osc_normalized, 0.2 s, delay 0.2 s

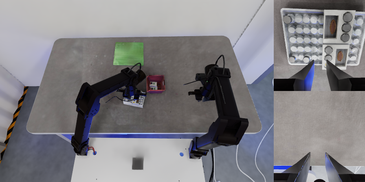R 250 -336 149, 0 0 -100, 2 -100 0, 24. L 297 45 53, -2 1 -100, -18 -98 0, 19. Camera -158 -19 968, 49 3 -87, 3 -100 -2

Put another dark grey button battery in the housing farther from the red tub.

[0.000, 0.000, 0.000, 0.000, 0.000, 0.000, 0.50, 0.000, 0.010, 0.004, 0.001, 0.001, -0.004, 0.55]
